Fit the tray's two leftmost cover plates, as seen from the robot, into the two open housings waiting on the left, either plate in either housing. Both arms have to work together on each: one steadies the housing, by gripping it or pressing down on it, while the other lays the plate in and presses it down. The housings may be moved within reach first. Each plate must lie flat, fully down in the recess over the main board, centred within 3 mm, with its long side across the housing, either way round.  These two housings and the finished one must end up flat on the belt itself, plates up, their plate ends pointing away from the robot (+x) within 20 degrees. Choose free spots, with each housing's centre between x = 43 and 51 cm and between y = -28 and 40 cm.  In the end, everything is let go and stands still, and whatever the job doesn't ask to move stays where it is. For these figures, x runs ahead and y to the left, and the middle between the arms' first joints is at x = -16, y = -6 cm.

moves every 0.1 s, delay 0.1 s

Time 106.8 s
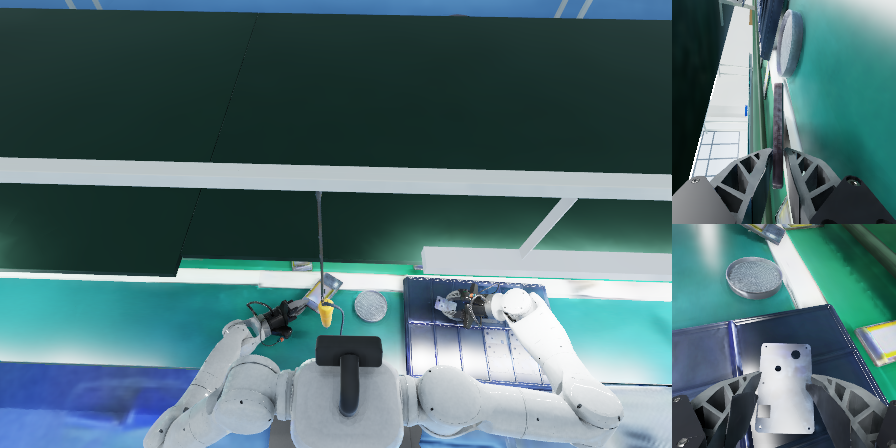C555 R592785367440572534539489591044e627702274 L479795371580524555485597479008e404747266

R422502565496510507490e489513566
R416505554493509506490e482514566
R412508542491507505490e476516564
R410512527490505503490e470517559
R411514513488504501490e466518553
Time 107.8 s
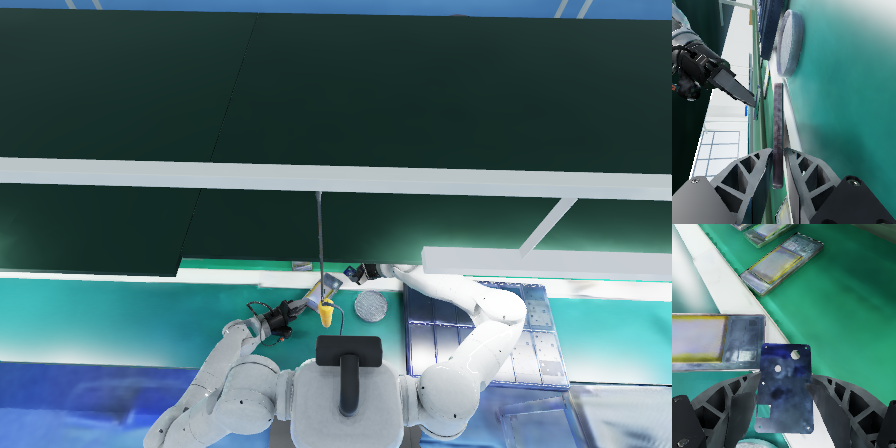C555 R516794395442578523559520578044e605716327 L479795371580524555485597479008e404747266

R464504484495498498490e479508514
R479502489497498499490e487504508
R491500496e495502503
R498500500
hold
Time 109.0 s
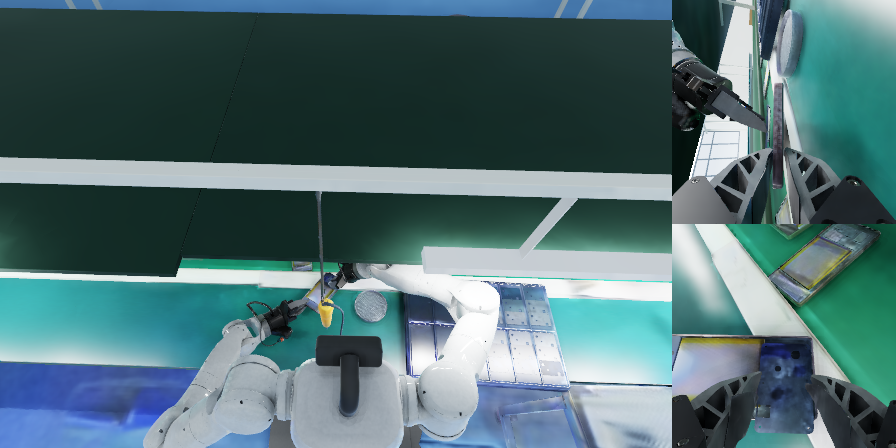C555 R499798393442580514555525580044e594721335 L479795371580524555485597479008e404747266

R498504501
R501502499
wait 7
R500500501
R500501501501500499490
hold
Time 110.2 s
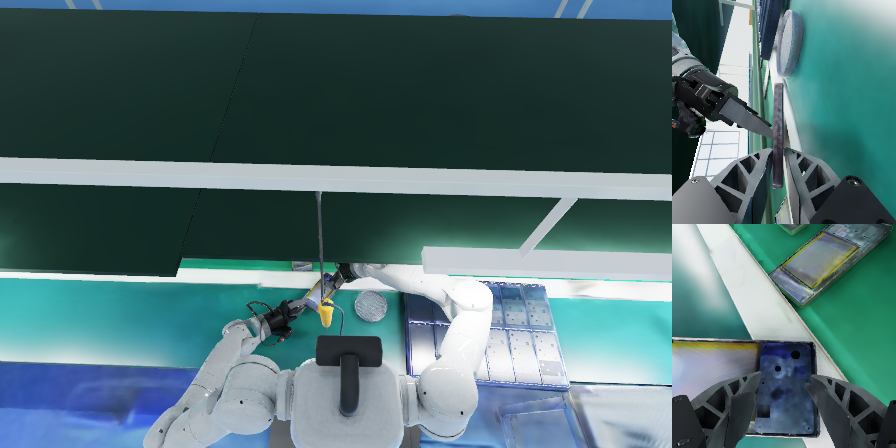C555 R498800393443581513554525580044e591722337 L479795371580524555485597479008e404747266

R499501499
hold
hold
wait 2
R499500500500500500514
R499500500500500500510
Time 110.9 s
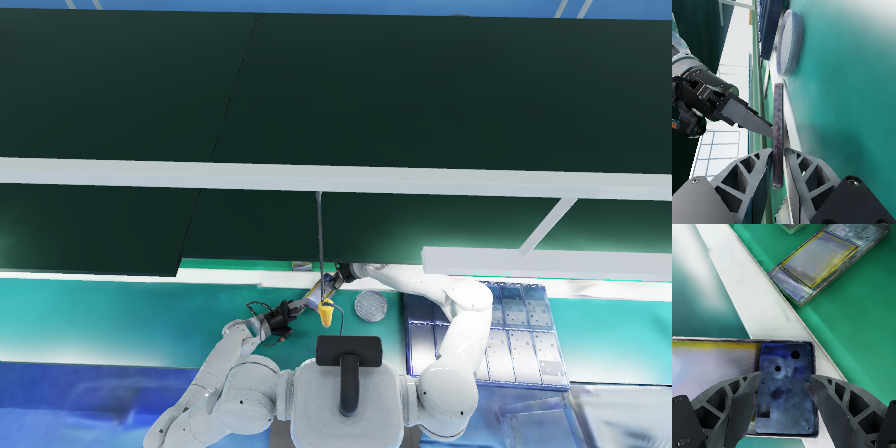C555 R498801393443581514554524581044e590722337 L479795371580524555485597479008e404747266

R500500500500500500508
hold
hold
hold
R500499501498500501500
R500499501497500502500
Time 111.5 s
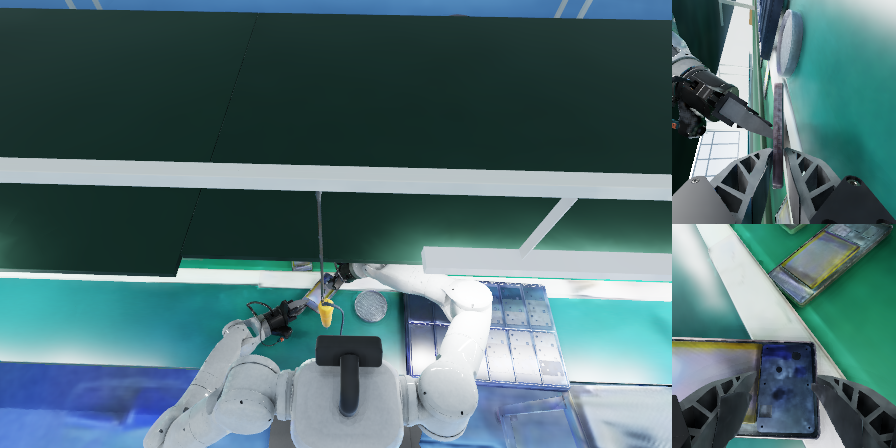C555 R497801393442581513554526580054e590722337 L479795371580524555485597479008e404747266

R501498502497500502500
R500497501497500502500
R500496502
R500495502
R499495501
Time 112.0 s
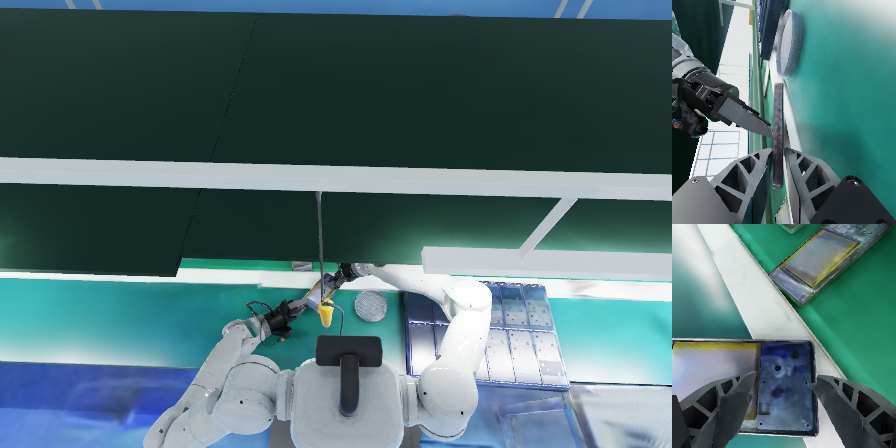C555 R498800393441580510553529579054e590722337 L479795371580524555485597479008e404747266

R499496501
R499497501
R499497501
R499497501
R500497501
R500498501
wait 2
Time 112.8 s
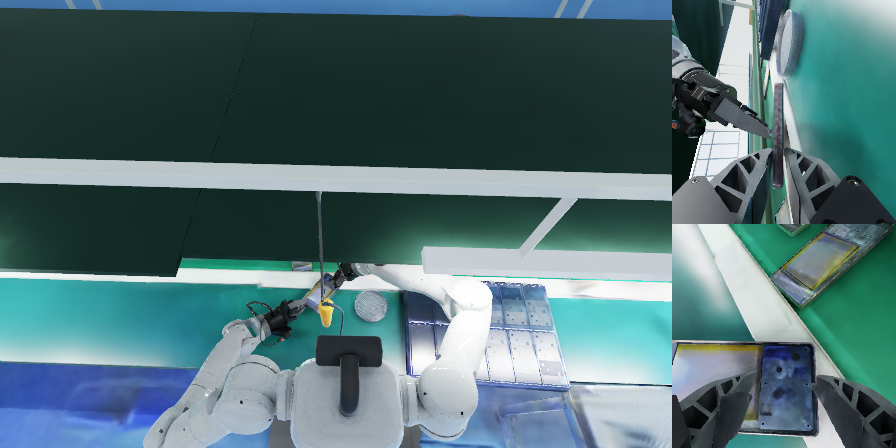C555 R498799393441580510553530579054e590721337 L479795371580524555485597479008e404747266

hold
R499502499503500499467
R499504498506501497467
R499504497504500498480
R499503496
R500504498
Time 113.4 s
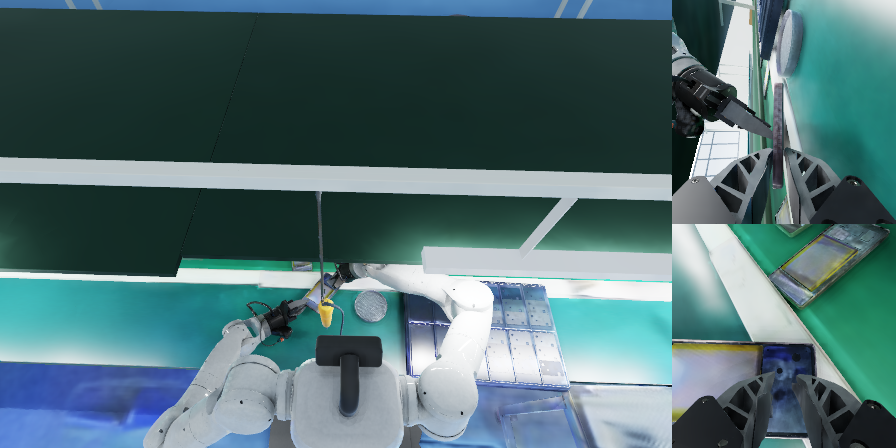C555 R497800393443581514554524581021e591722337 L479795371580524555485597479008e404747266

R500506498
R500507498
R500506498
R500504498
R500501499
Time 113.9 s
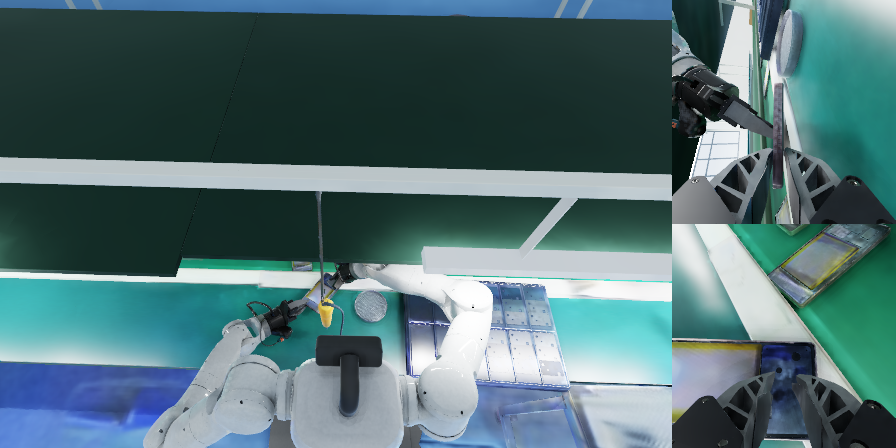C555 R497801393443581514554524581021e591722337 L479795371580524555485597479008e404747266

R500499499
R501494500
R502489501e502489503
R501491503e501490503
R502497503
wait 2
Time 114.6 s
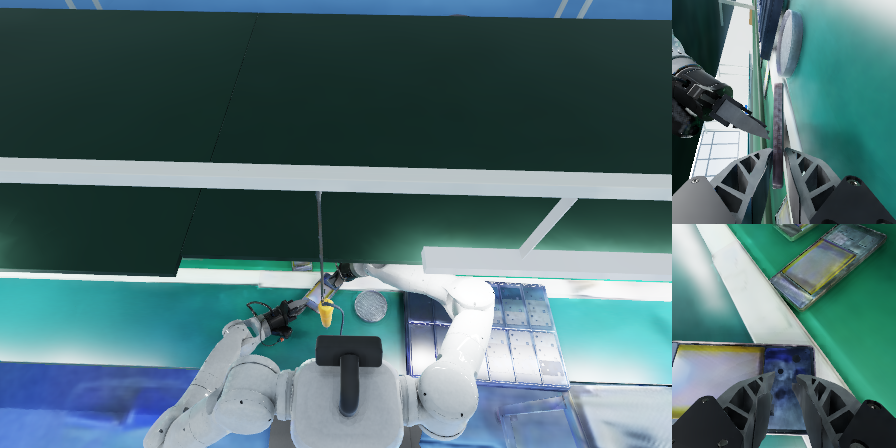C555 R498798393443581514554524581021e592719336 L479795371580524555485597479008e404747266

hold
R507498501e505498498
R525494502500503500500e517495492
R547489503500505499500e533491482
R564483502500507499500e544487472
R570477499500508500500e548484464
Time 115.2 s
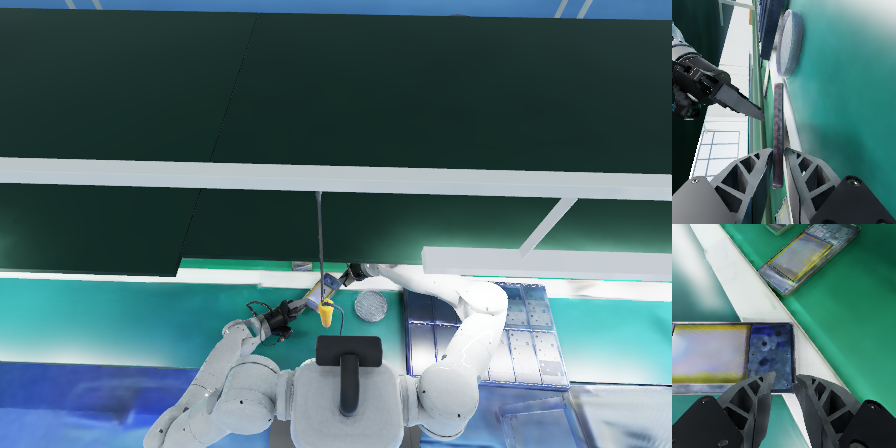C555 R510796393444581516558524578021e600717332 L479795371580524555485597479008e404747266

R570476494500508501500e546483458
R563477490501508501500e540484457
R550480489501506500500e530487463
R530486492501504500500e518492476
R511493498e507497490
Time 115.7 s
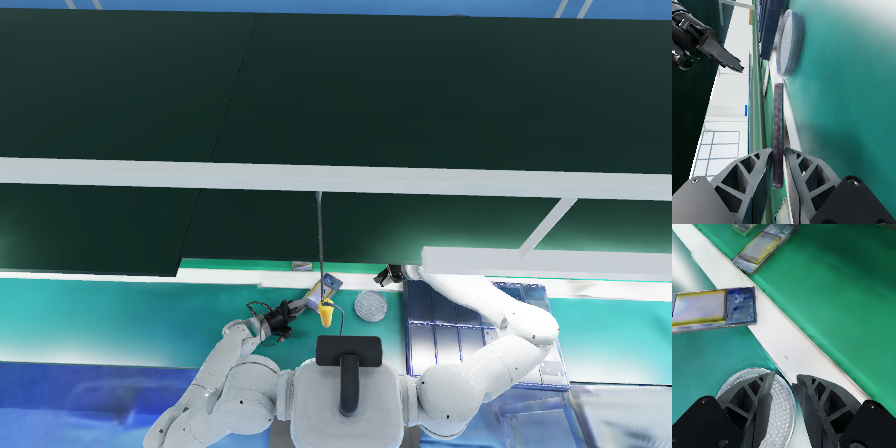C555 R541785388446581523567524570021e618710313 L479795371580524555485597479008e404747266

R501498499
R499498500
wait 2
L499487499500498499493e497494495
L499462498501496499493e491483487
L502453496502497498493e489480486
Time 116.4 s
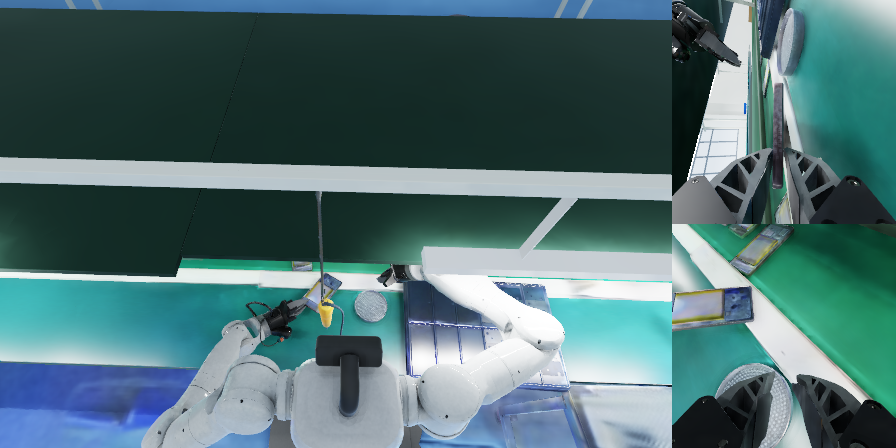C555 R541784388446581524567524570021e619709311 L477791371578526558485596477008e403745264

L506466497503500498493e494489493
L504487498
L503493501
L503493501
L503493501
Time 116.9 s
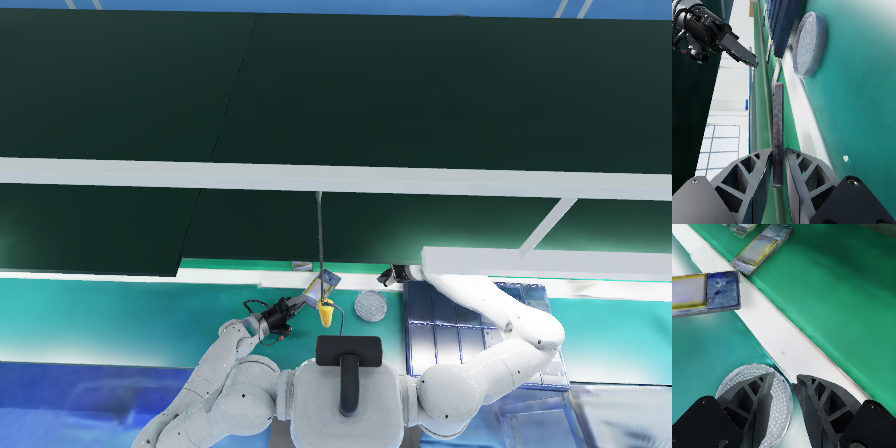C555 R541784388446581524567524570021e619709311 L478784370577525558485596478008e401741262

L503493501
L502494501
L501496501
L501498501
hold
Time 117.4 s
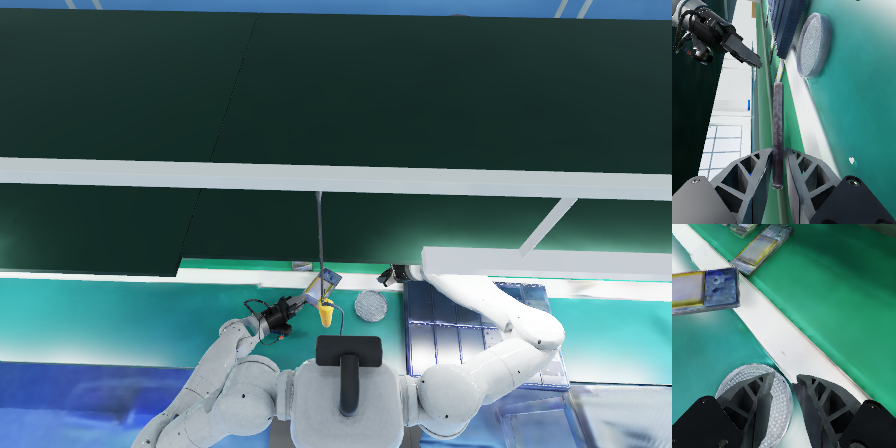C555 R541784388446581524567524570021e619709311 L479783370578524558486597479008e401742262

hold
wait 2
L499501507500498501493e503505502
L495501528501492503493e509516508
L493499552501486504493e517528518
L495493565500483504493e523535528
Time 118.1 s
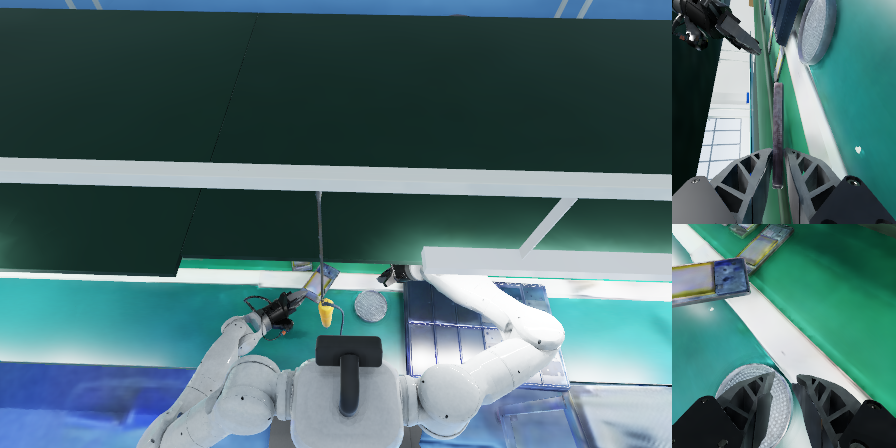C555 R541784388446581524567524570021e619709311 L478784378572526564485596479008e403746264

L499486565498483502493e525534535
L504483554498487500493e522527534
L506486535499492499493e515516525
L504493515500497499493e506506512
L501499503
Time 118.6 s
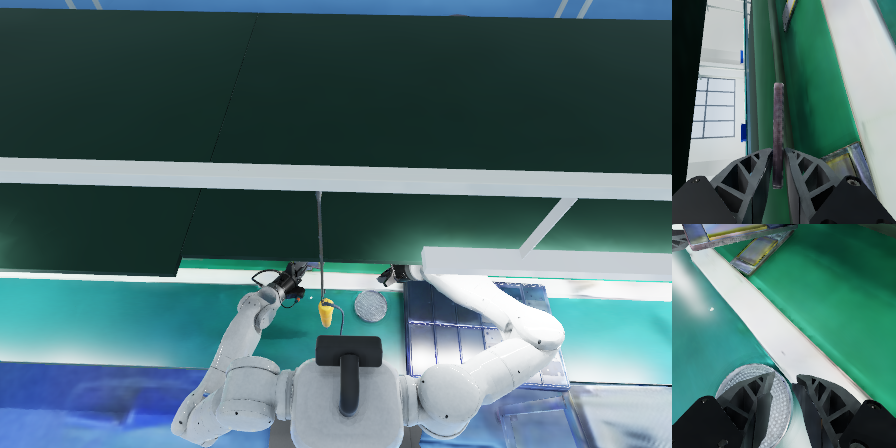C555 R541784388446581524567524570021e619709311 L479778402556529578488596473008e414759277

hold
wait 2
L499505508499499500493e503503506
L499514527497496499493e514511521
L505521548496493498493e527518540
L517522562495492498493e535517555
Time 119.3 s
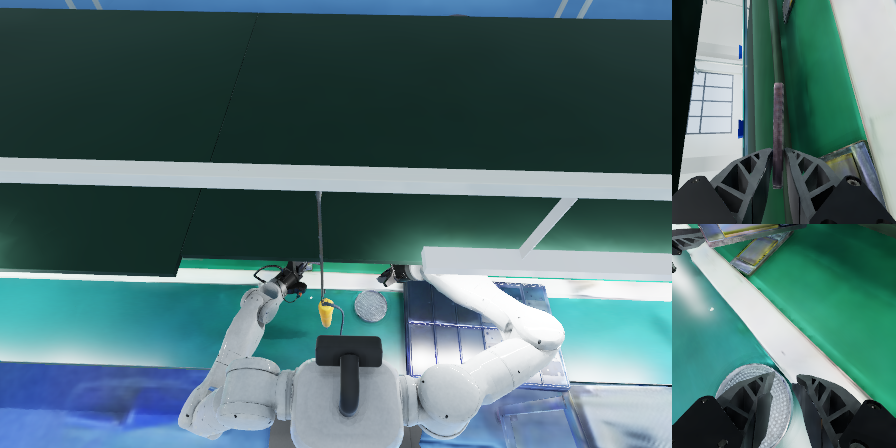C555 R541784388446581524567524570021e619709311 L479782409553531579490595470008e418761283

L531518563495495499493e538511562
L537508554496498500493e535503557
L527502536e523498539
L512499516e510498518
L501501504
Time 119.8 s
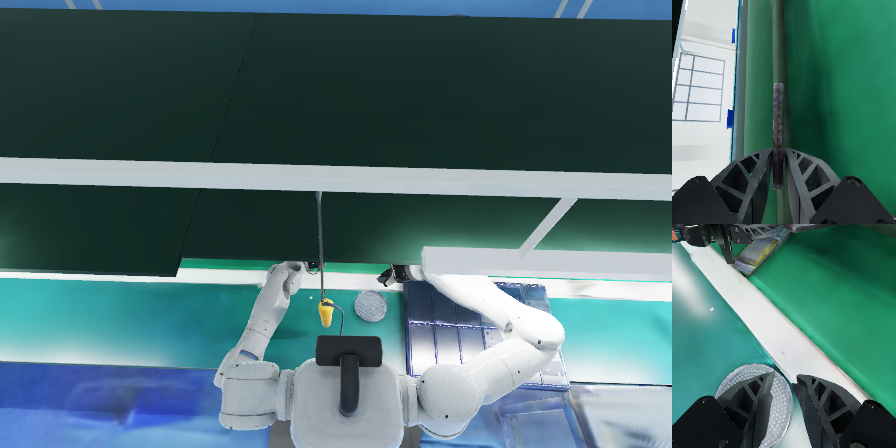C555 R541784388446581524567524570021e619709311 L492789433548535580493593463008e433765305

hold
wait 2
L500506500e501500500
L500518497e502502498
L500523495e502502496
L501517495e501501497
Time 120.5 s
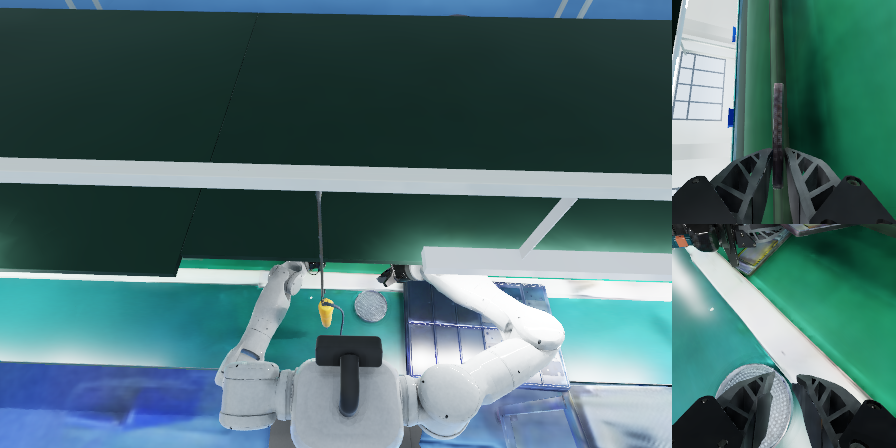C555 R541784388446581524567524570021e619709311 L492792433548535581493593464008e434765305

L501505498
hold
hold
hold
L500503498497501502526
L500505496494501504526
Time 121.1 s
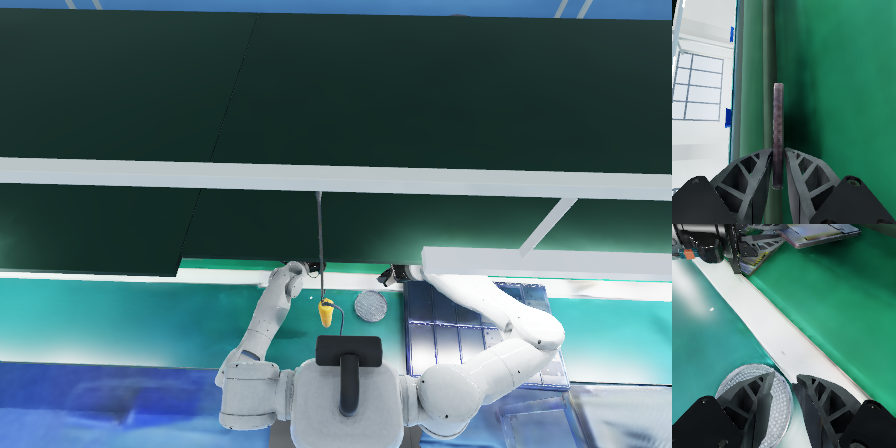C555 R541784388446581524567524570021e619709311 L492795432548536580493592462010e434765305

L499509496491502507520
L500511496489502509500
L499509498491501508500
L500509498492502508500
L499513497490502509500
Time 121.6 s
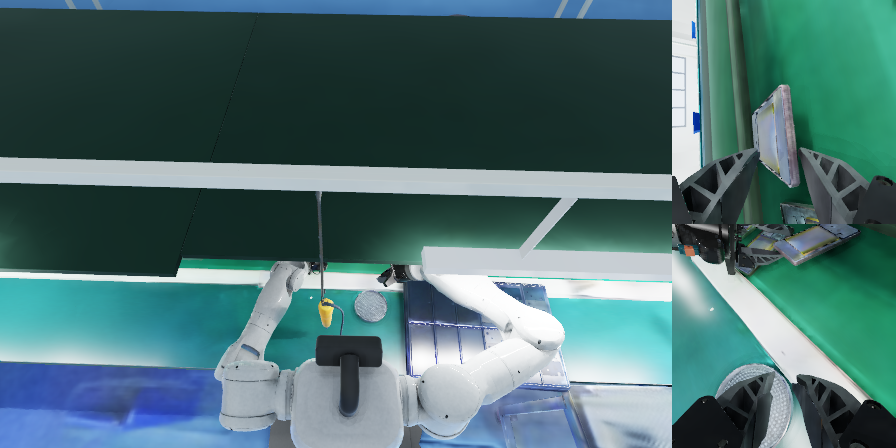C555 R541784388446581524567524570021e619709311 L492800430544554571480583449033e433763309

L499508498493501506500
L500505498494501505500
L499509495492501507500
L499504492495501504500
L499500488
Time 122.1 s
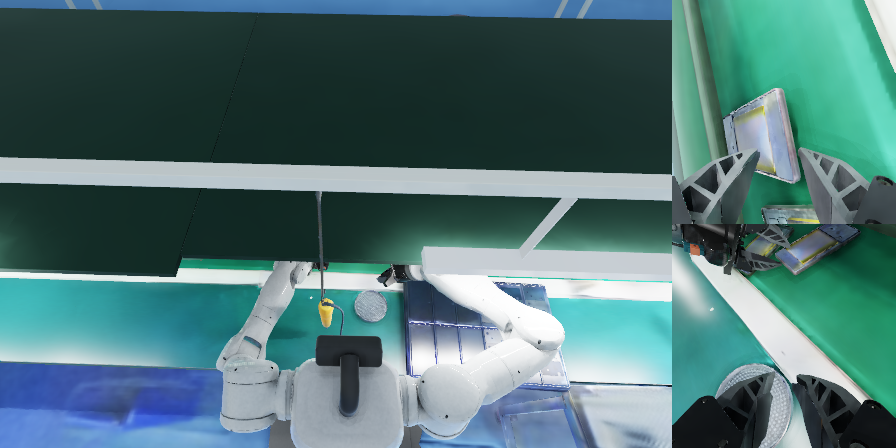C555 R541784388446581524567524570021e619709311 L492805428539568562469573439033e434761314

L498501491
L497497493
L497491493
L497490493
L498490493
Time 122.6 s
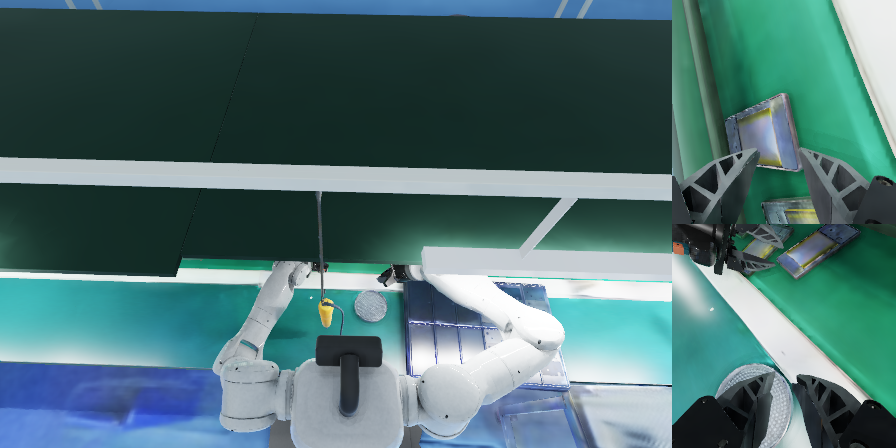C555 R541784388446581524567524570021e619709311 L491801423539568562469573439033e432762311

L497489494501499499500
L497487494502499498500
L497488494502499498500
L498487494
L498488494502499499500
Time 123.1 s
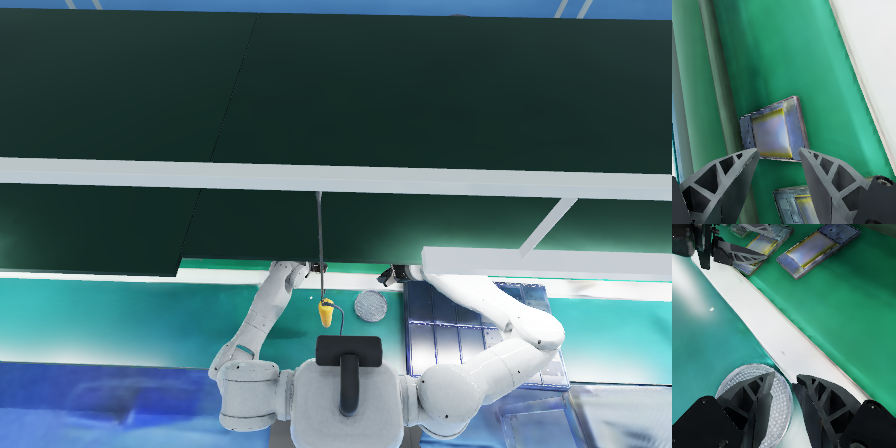C555 R541784388446581524567524570021e619709311 L491794421540566564471575441033e429762309

L498493496
L498500498
L498501500
L498501500
L498501500
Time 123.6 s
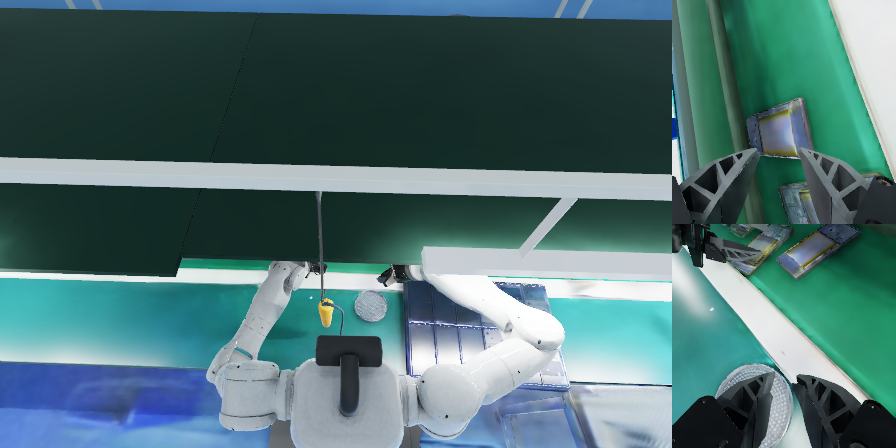C555 R541784388446581524567524570021e619709311 L491792420540564565472576442033e428762307

L498501500
L498501500
hold
hold
hold
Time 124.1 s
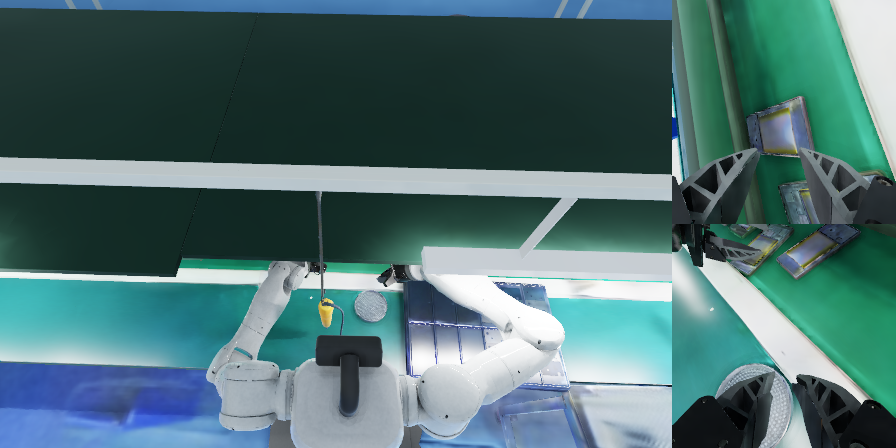C555 R541784388446581524567524570021e619709311 L490792420540564565472576442033e428762307

hold
hold
hold
hold
hold
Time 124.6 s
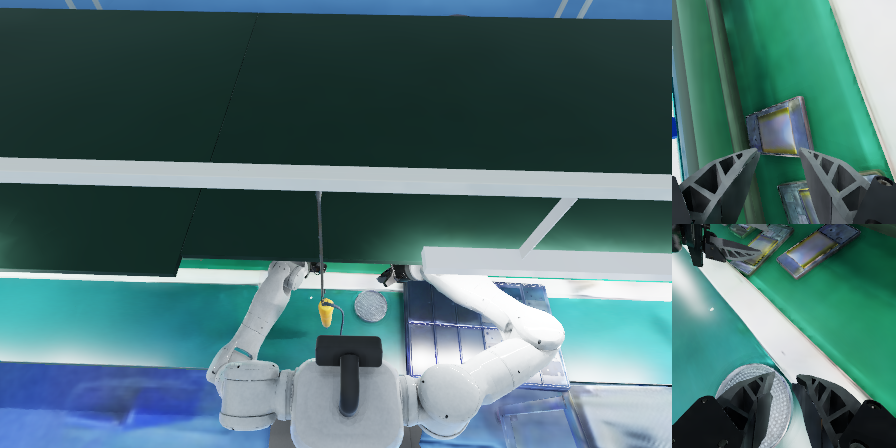C555 R541784388446581524567524570021e619709311 L490792420540564565472576442033e428762307

done
